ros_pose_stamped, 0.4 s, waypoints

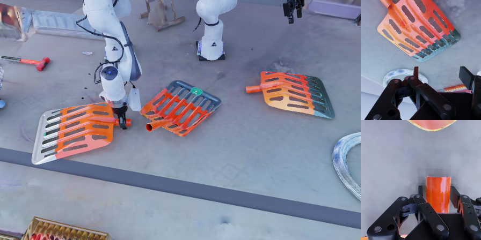R 558 -235 11, -2 0 -100, 99 10 -2, 49. L 278 637 391, 35 29 -89, -62 78 1, 71. Camera 1358 -15 1011, -63 5 -78, 8 100 0
right_pose: {position: {x: 0.5576, y: -0.2351, z: 0.0109}, orientation: {x: -0.670, y: -0.742, z: 0.004, w: 0.007}}
right_gripper: {position: 0.0492}
left_pose: {position: {x: 0.2780, y: 0.6365, z: 0.3908}, orientation: {x: -0.320, y: 0.918, z: 0.084, w: 0.219}}
left_gripper: {position: 0.0714}

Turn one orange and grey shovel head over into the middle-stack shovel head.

right_pose: {position: {x: 0.5576, y: -0.2291, z: 0.0610}, orientation: {x: -0.670, y: -0.742, z: 0.001, w: 0.005}}
right_gripper: {position: 0.0000}
left_pose: {position: {x: 0.2839, y: 0.6265, z: 0.3814}, orientation: {x: -0.340, y: 0.913, z: 0.077, w: 0.212}}
left_gripper: {position: 0.0664}
